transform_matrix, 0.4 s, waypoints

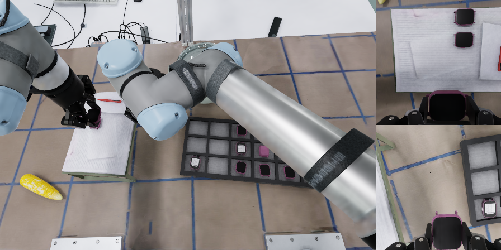R 441 104 225, 0 0 -100, -26 -96 0, 38. L 444 260 316, 0 0 -100, 100 -9 0, 51. Camera 178 -25 813, 41 4 -91, -2 -100 -5
right matrix: 0.965 -0.263 0.000 0.441 -0.263 -0.965 -0.002 0.104 0.001 0.002 -1.000 0.225; gripper: 0.038
left matrix: 0.085 0.996 -0.003 0.444 0.996 -0.085 0.000 0.260 0.000 -0.003 -1.000 0.316; gripper: 0.051

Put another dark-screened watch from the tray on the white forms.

right matrix: 0.964 -0.265 0.001 0.441 -0.265 -0.964 -0.004 0.109 0.002 0.003 -1.000 0.230; gripper: 0.019
left matrix: 0.085 0.996 -0.003 0.444 0.996 -0.085 0.001 0.260 0.001 -0.003 -1.000 0.316; gripper: 0.019
